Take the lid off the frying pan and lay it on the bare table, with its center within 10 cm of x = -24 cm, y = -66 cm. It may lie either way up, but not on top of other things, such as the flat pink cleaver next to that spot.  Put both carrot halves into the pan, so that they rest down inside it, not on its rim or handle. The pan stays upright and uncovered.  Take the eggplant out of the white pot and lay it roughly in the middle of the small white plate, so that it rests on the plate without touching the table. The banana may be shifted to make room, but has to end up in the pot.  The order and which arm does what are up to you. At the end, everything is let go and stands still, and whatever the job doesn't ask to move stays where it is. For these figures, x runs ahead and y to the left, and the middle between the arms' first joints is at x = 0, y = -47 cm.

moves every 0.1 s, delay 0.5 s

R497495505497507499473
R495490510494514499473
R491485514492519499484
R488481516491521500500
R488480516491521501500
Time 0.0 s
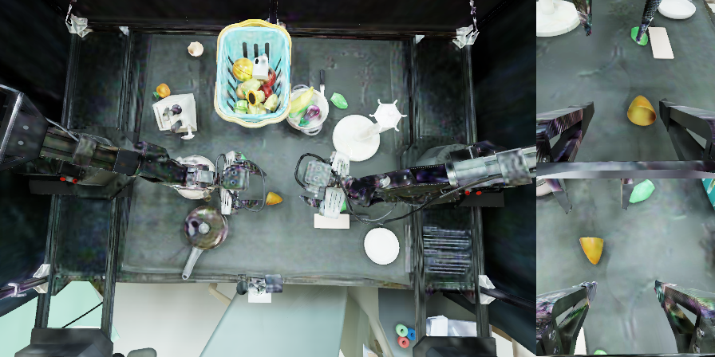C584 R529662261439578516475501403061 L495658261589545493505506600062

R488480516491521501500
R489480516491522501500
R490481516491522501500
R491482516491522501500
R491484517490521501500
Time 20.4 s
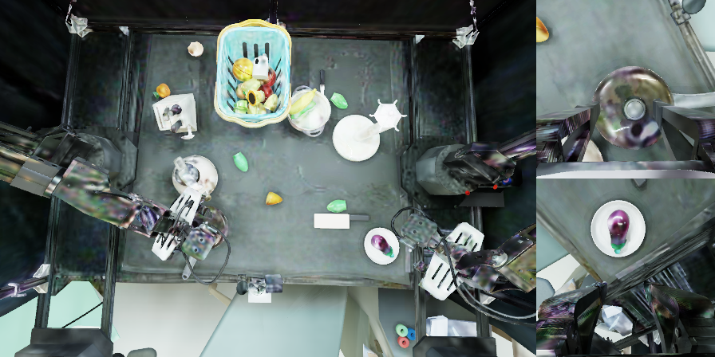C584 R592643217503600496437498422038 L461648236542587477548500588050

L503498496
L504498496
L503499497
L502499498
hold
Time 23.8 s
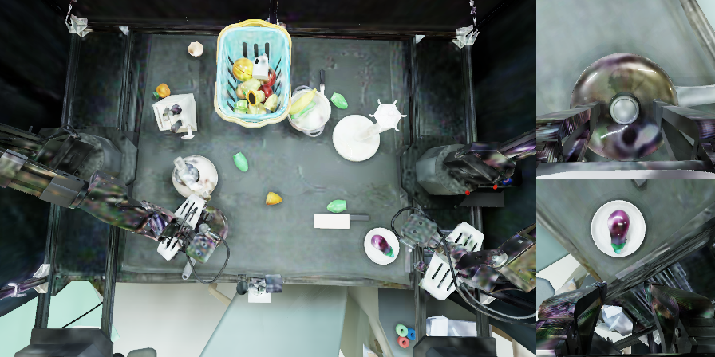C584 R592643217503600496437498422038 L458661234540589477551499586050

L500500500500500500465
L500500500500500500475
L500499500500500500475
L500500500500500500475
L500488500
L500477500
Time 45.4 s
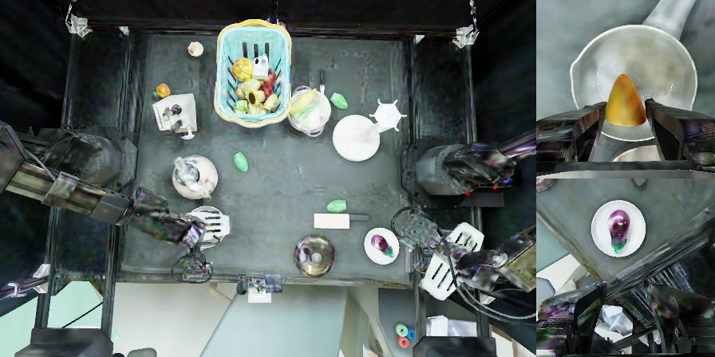C584 R591643217503600496437498422038 L459668238503600493600497505035

L493509503502500503490
L495506501
L497504501
L498502501
hold
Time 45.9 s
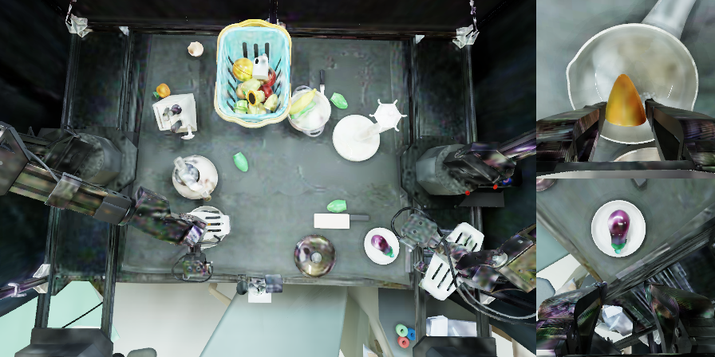C584 R591643217503600496437498422038 L458670239502600494600498505035

hold
hold
L500500500500500500514
L500500500500500500510
L500500500500500500508
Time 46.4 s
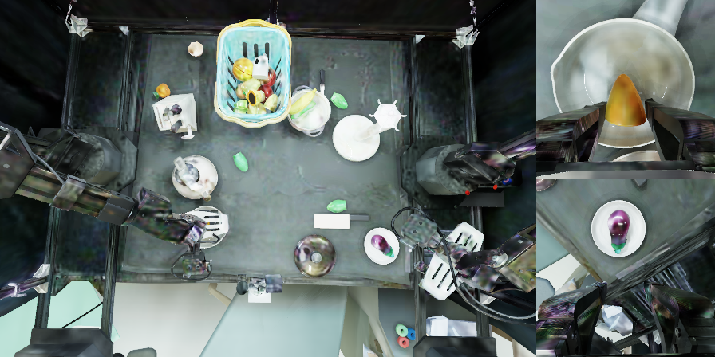C584 R591643217503600496437498422038 L457671239500600495600500505035

hold
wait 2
L501488500
L500476500
L501462500
L503454500
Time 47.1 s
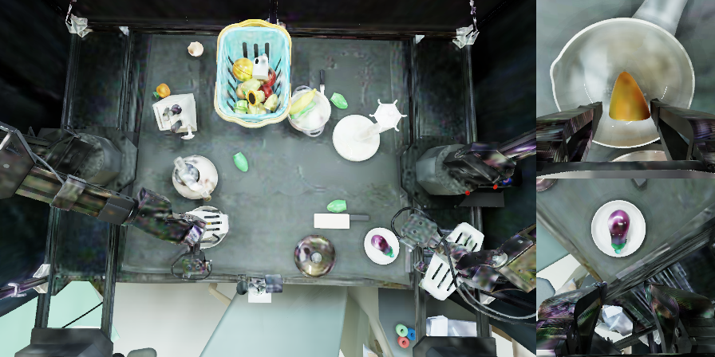C584 R591643217503600496437498422038 L457671239500600495600500505045

L502452503497498497500
L500452506497496497500
L498453509496495497500
L497454512496494497500
L497455515495493497500
L496457516495493497500
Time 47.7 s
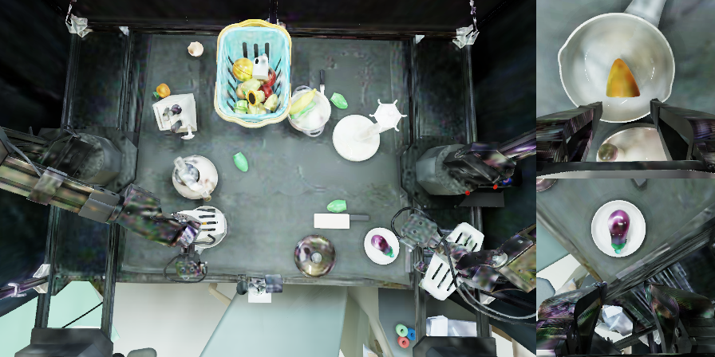C584 R591643217503600496437498422038 L456661240498600496600502505045

L495460521495493497500
L493463525495493497500
L492468530495493497500
L490474533496493497500
L488480536496494498500
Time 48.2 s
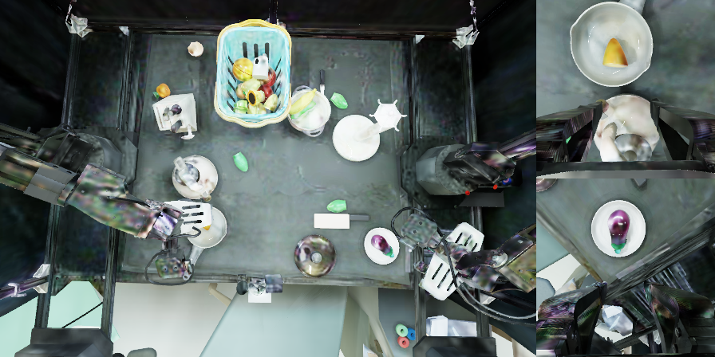C584 R591643217503600496437498422038 L452642246501600491599501512045

L487483537496494499500
L487486539497494499500
L487489539497495499500
L487492539497495499500
L488493539497495499500
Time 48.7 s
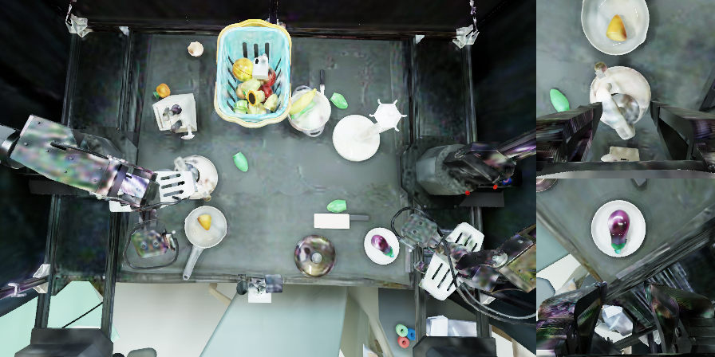C584 R591643217503600496437498422038 L448630257505599486598498521045

L488494540497494499500
L487495539497494499500
L487495539496494500500
L487496539496495500500
L487497540496495500500
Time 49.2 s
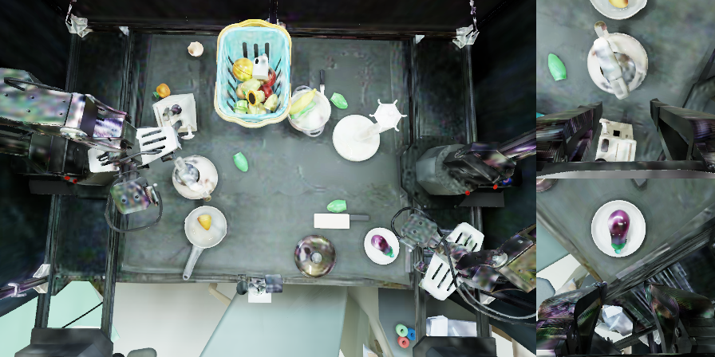C584 R591643217503600496437498422038 L442625274508598482596497528045

L488497540497494499500
L489498540497494498500
L491499541497494498500
L491502541496494498500
L490505541496494498500
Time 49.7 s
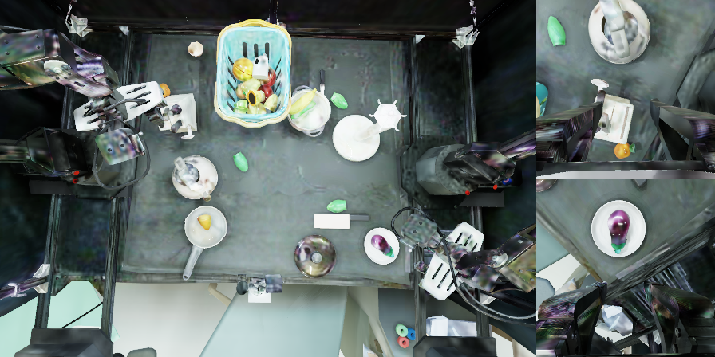C584 R591643217503600496437498422038 L437623291511597479594497534045

L490510540496493498500
L490514538496493498500
L491519536496493498500
L491522534496493498500
L492528529496493498500
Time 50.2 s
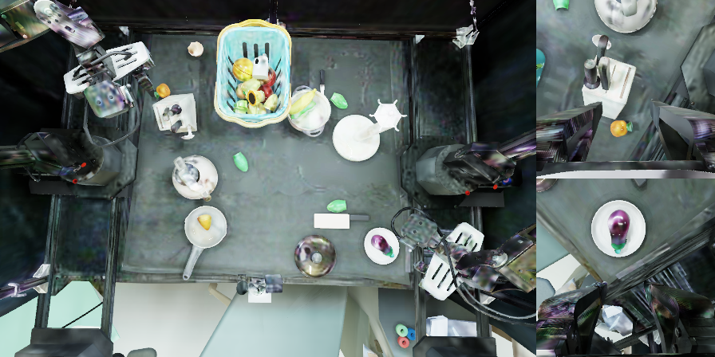C584 R591643217503600496437498422038 L431624308514596475591497542045

L492532525496493498500
L492536521496494498500
L492536520496495498500
L495524513497496499500
L495521510498496499500
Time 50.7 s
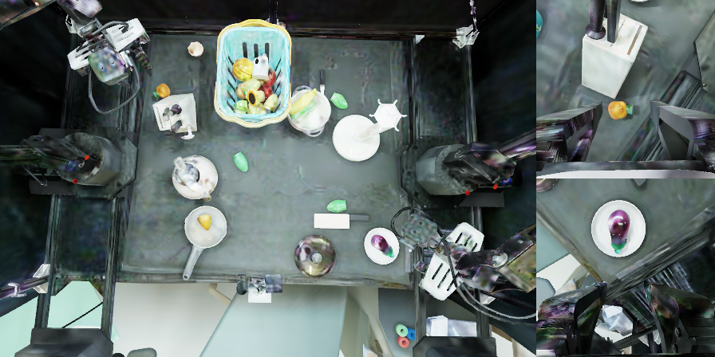C584 R591643217503600496437498422038 L425633324519594472586498551045

L496521509498497499500
L495521510497497499500
L495517508497497499500
L497514505
L498513502
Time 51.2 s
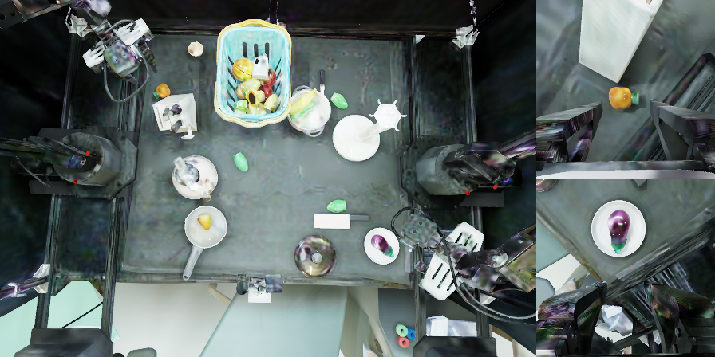C584 R591643217503600496437498422038 L423645332523593470582498557045

L499512500
L499510500
L500510500
L500510500
L499510500
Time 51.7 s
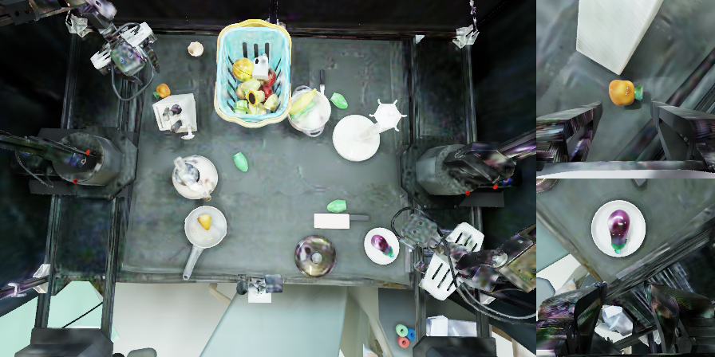C584 R591643217503600496437498422038 L421653335524592469580499559045

L499506499
L499503499
L499502499
hold
hold
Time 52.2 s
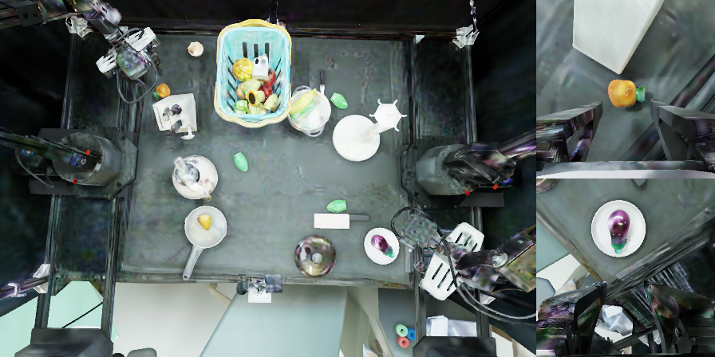C584 R591643217503600496437498422038 L422657335525592469580498560045

hold
hold
hold
hold
hold
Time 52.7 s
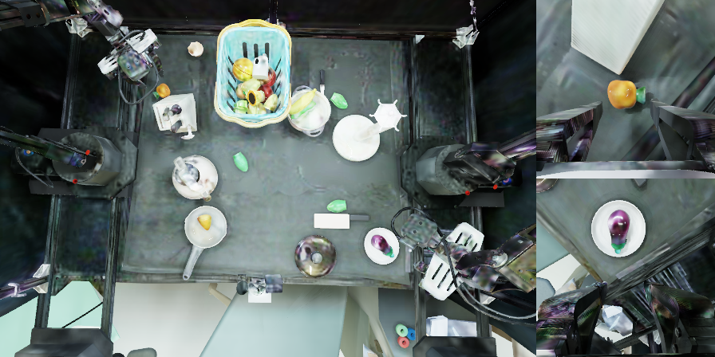C584 R591643217503600496437498422038 L422658335525592469580499560045

L500509498500500500517
L500517496500500500517
L501522496500500500510
L501522496
L502519497
L502514498
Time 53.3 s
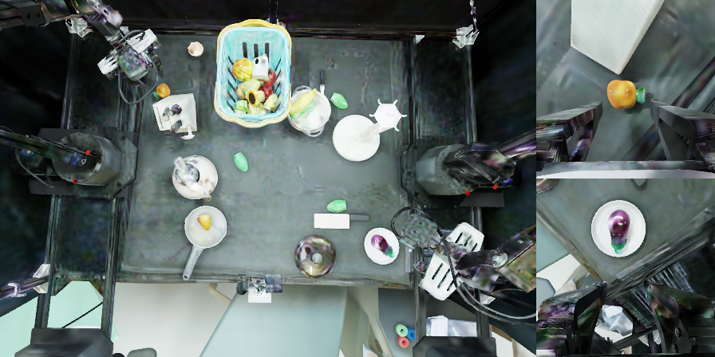C584 R591643217503600496437498422038 L421658335525591468580499560048

L503512499
L503510498
L504509499
L503509498
L503509498
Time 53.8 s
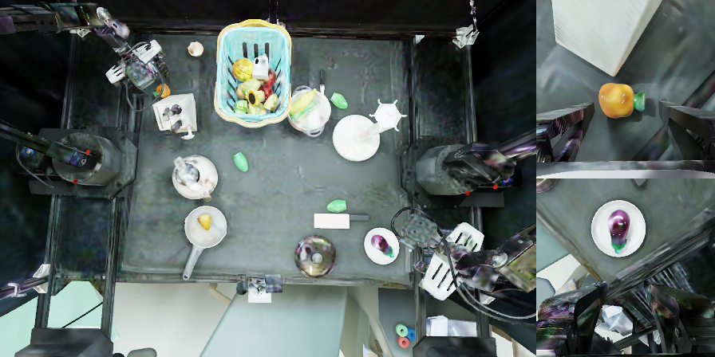C584 R591643217503600496437498422038 L421667334525591468580499561061

L503508498
L503504499
L503502499
L502500499
L503500499
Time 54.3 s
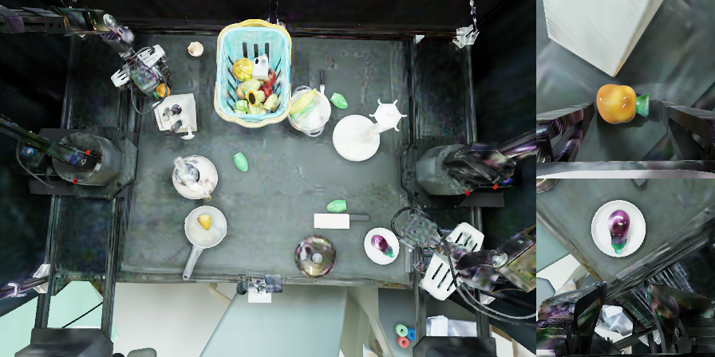C584 R591643217503600496437498422038 L421671334525591469579499561061

L503500499
L503500499
L502500498
hold
hold
hold
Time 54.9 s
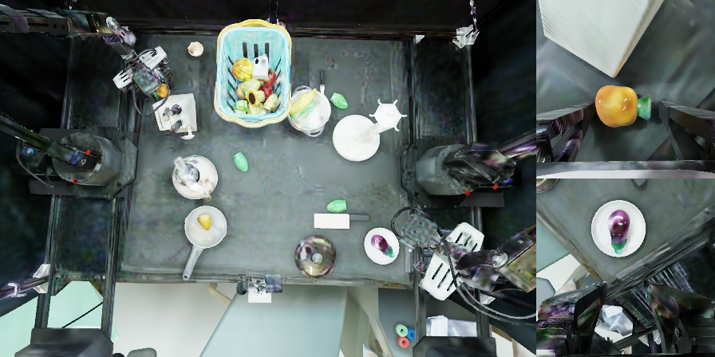C584 R591643217503600496437498422038 L422672334525591468579499561061

hold
L499500500500499500460
L500500501500499500460
L500500500500500500460
L500499501500500500465
L500499501500500500467
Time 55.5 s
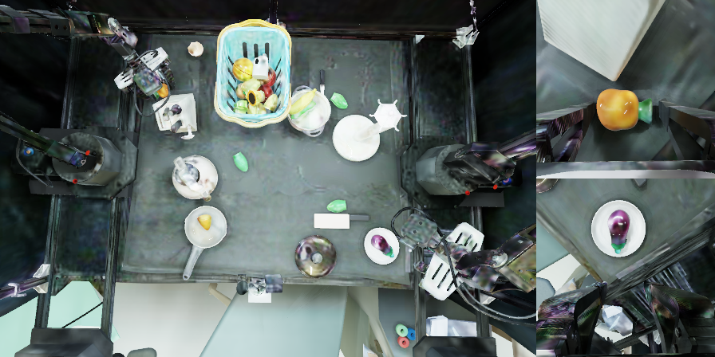C584 R591643217503600496437498422038 L422673333525591468580499560061

L500499501500500500468
L500500501501500500468
hold
L499492502
L499484502
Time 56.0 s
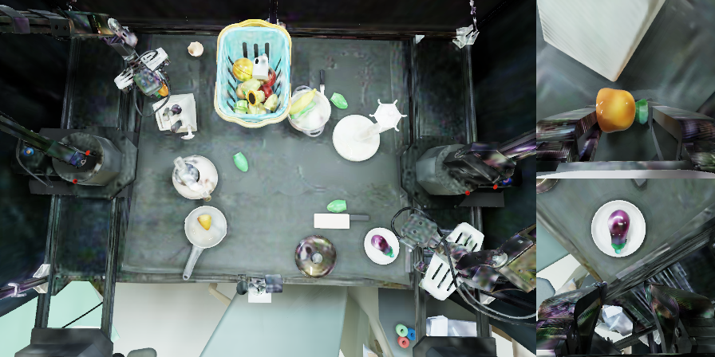C584 R591643217503600496437498422038 L422673333525591468580499560034

L498475503
L498469506
L498470507
L497473507
L498483506
L499491506
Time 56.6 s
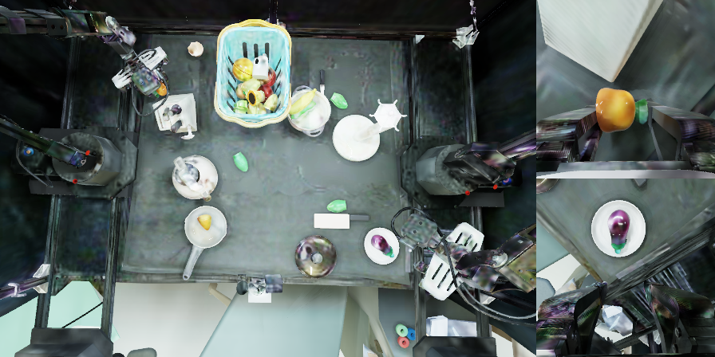C584 R591643217503600496437498422038 L422669333525591468580500560033

L499496505
L499497505
L500497505
L500497505
L500498504
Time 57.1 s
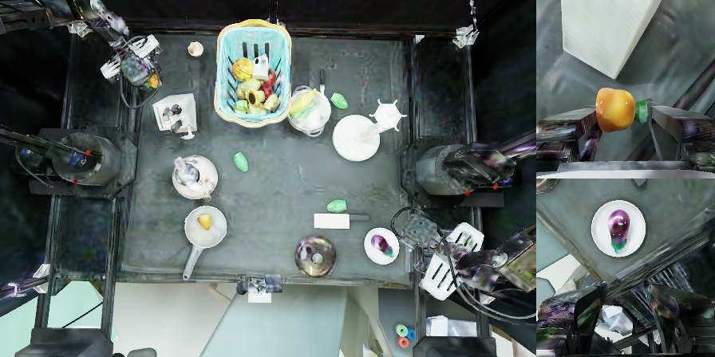C584 R591643217503600496437498422038 L421660333524591467581500559033

L500499502
hold
hold
hold
L503489497500499500490
L505479493500498501490
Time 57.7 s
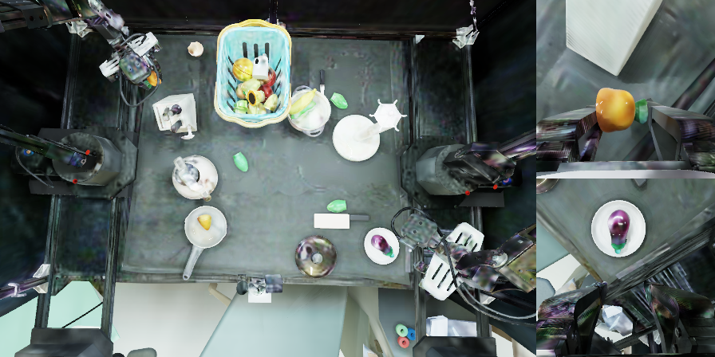C584 R591643217503600496437498422038 L421660334525592468580499560033

L508470488501499501490
L510466485501500502490
L511464484502500502490
L511464484502499502490
L511464484
L512465482501500501490
L512467480501499502490
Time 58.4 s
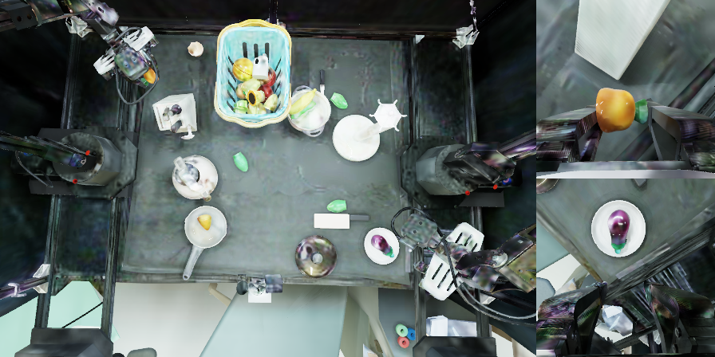C584 R591643217503600496437498422038 L423650332525592470577499563033

L513469478502499502490
L514471474502500502490
L514474472502499502490
L515478469
L515481468502499502490
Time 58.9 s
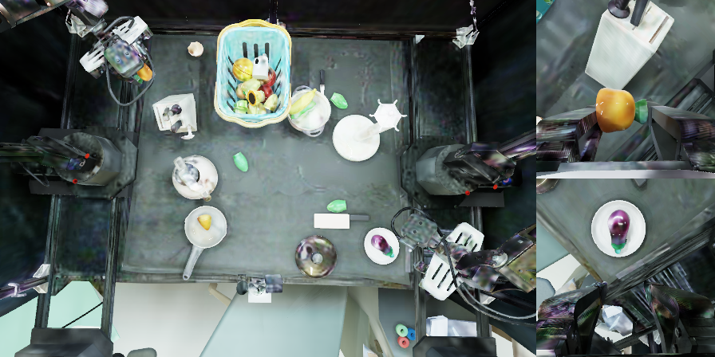C584 R591643217503600496437498422038 L427636325524593473575500566033

L516487465502499502490
L516491464502499502490
L515496463502500502490
L514500462502500502490
L514505461501500502490
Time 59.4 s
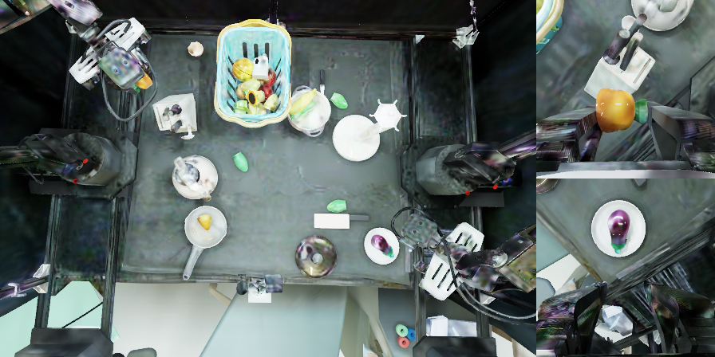C584 R591643217503600496437498422038 L432624314522595476572501570033

L513509461501500502490
L512512461501499503490
L512513461502499503490
L512513461
L512514461502500502490
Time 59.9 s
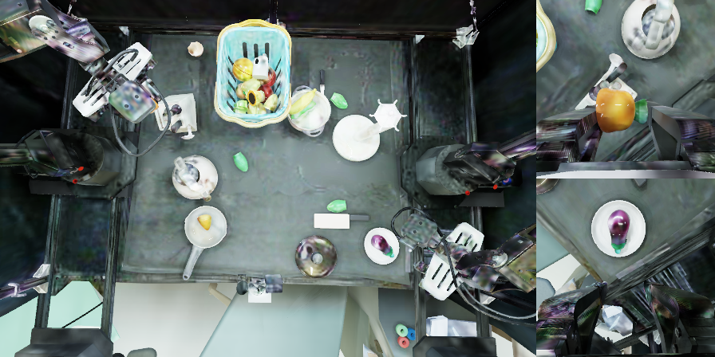C584 R591643217503600496437498422038 L439620296521596480568500573033

L513515462502500503490
L512516461502500503490
L512516462502500503490
L513516462
L515516463502500502490
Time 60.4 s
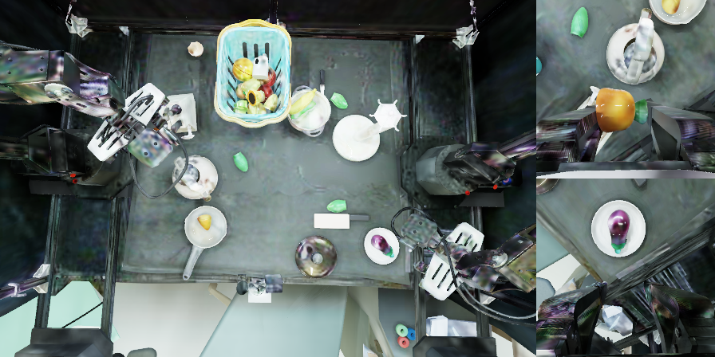C584 R591643217503600496437498422038 L444622281520597483565500576033

L516516462
L516518463502500501490
L516519463502499501490
L516521465503499501490
L515522465502499501490
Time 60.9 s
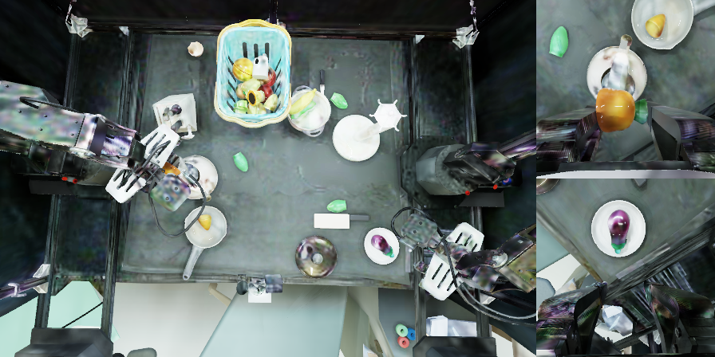C584 R591643217503600496437498422038 L449628263516598485563501578033

L515526468502499501490
L515528470503499501490
L515531473
L514533475502500501490
L513535476502499501490
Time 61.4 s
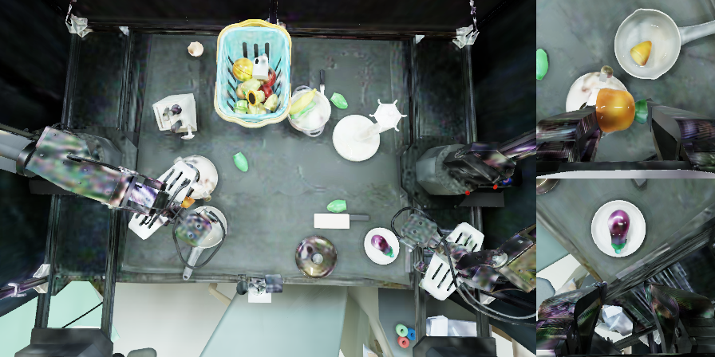C584 R591643217503600496437498422038 L454635250514598488559501581033

L513535477
L511535480502500500490
L508534484
L505524489
L504520493
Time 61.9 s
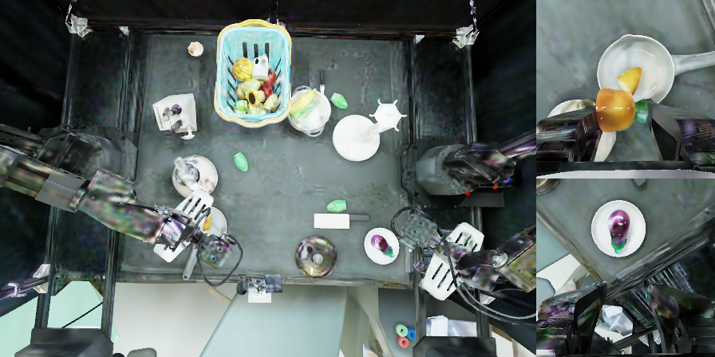C584 R591643217503600496437498422038 L460649238511599492555501583033

L503520495
L501520496
L499516497
L497515499
L496515499
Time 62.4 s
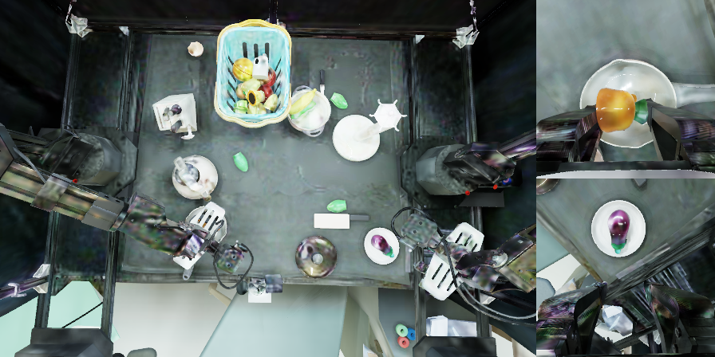C584 R591643217503600496437498422038 L463661233510599493554500584033

L496514499
L496513499
L495513499
L495513500
L495511500
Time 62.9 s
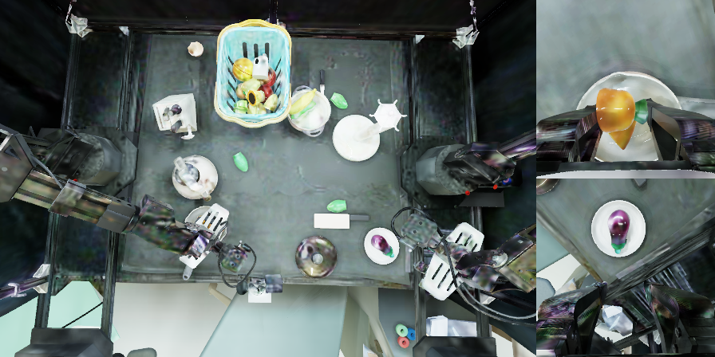C584 R591643217503600496437498422038 L465667232512599493553500585033

L495509500
L496506499
L496505499
L496505500
L496504499
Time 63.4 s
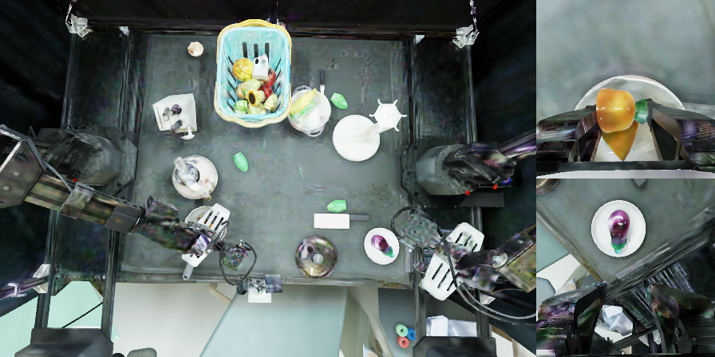C584 R591643217503600496437498422038 L465670232512599493553500585033

L496504499
L498502499
L499501500
L499501501
hold
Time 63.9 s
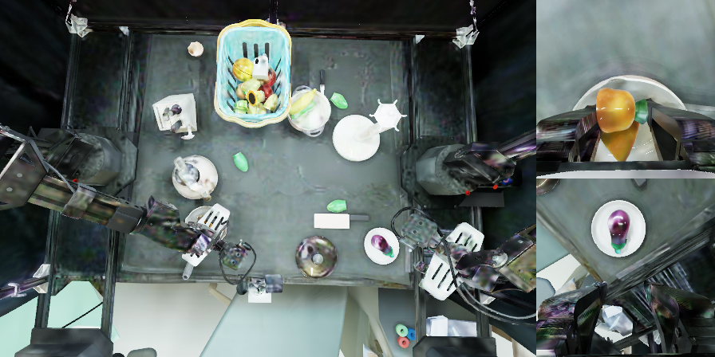C584 R591643217503600496437498422038 L464671232511599493554499584033

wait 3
L500499500500500500516
L501500500500500500516
L501500500500500500513
L500499500
hold
hold
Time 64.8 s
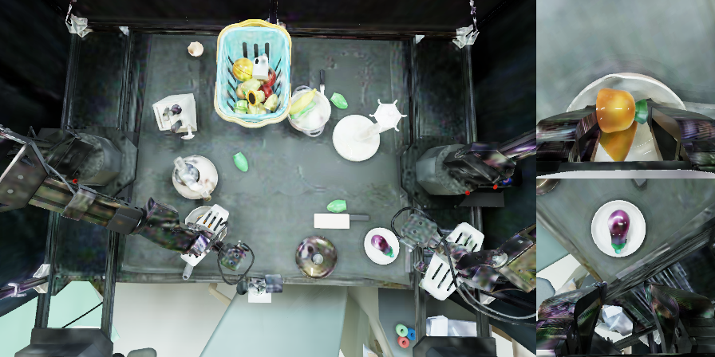C584 R591643217503600496437498422038 L463672232511599494555499584033

hold
L500491500
L500482500
L502470498
L504461495
L504459490499501498500
L504460485498502498500
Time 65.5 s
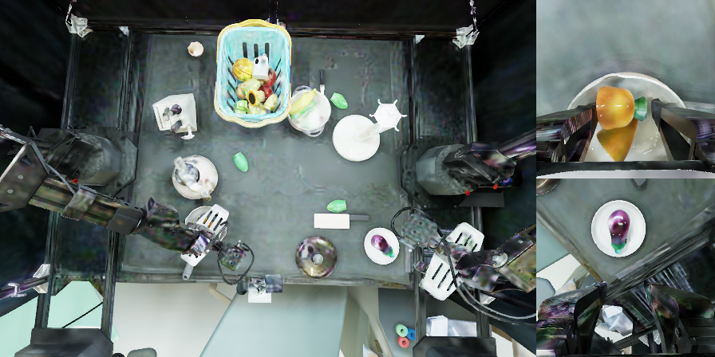C584 R591643217503600496437498422038 L463672232510599494555499584047

L503463479498505498500
L503465475498506498500
L502466472499506498500
L502467472499506498500
L503469474498506498500
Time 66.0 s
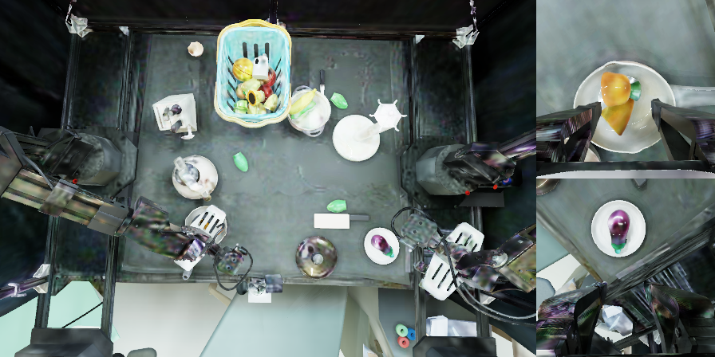C584 R591643217503600496437498422038 L463661231509599495556499583047

L503472477498505498500
L503481485499503498500
L503489491
L503494496
L503495497
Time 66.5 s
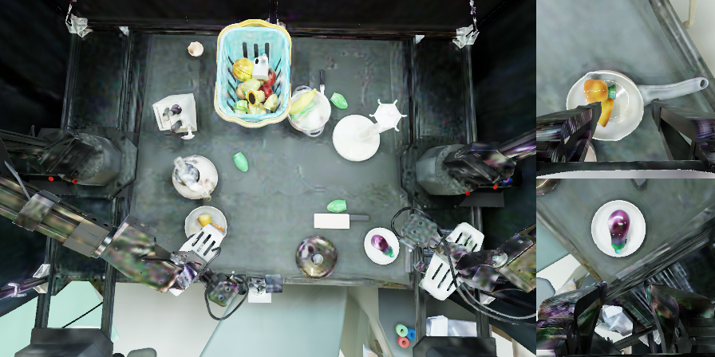C584 R591643217503600496437498422038 L462648220509599494563499578047

L503495497
L503495498
L502496498
L501498498
L501498499
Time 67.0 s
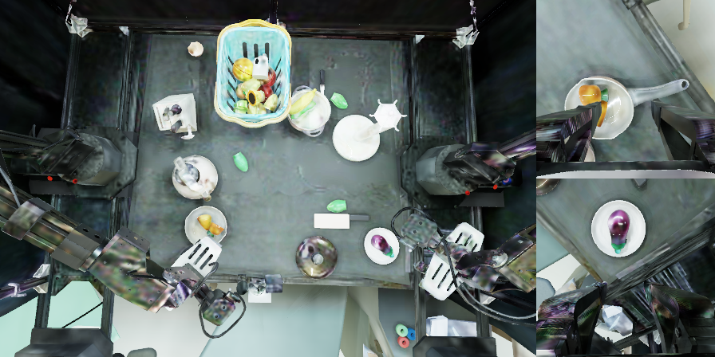C584 R591643217503600496437498422038 L462645217509599494565499576047

hold
hold
hold
hold
hold
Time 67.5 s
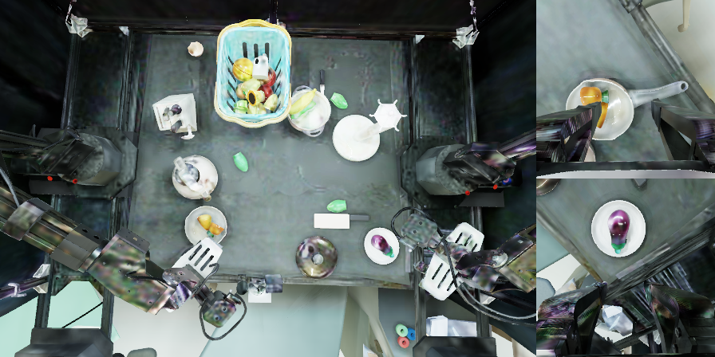C584 R591643217503600496437498422038 L463644217510599493565499576047

hold
hold
hold
hold
hold
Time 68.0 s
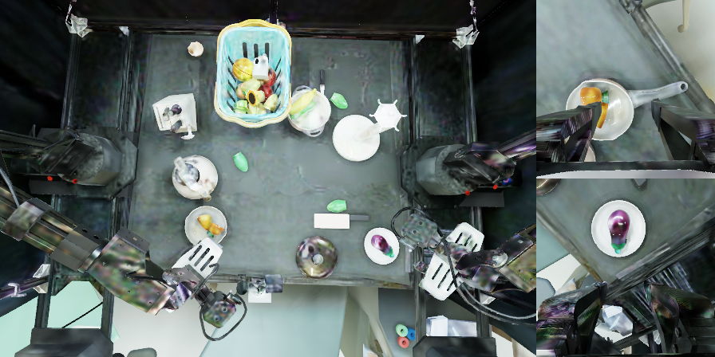C584 R591643217503600496437498422038 L463644217510599493565499576047

hold
hold
hold
hold
hold
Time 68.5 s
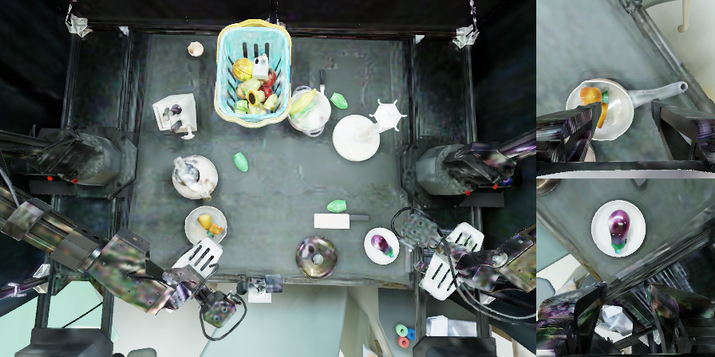C584 R591643217503600496437498422038 L463644217510599493565499576047

done
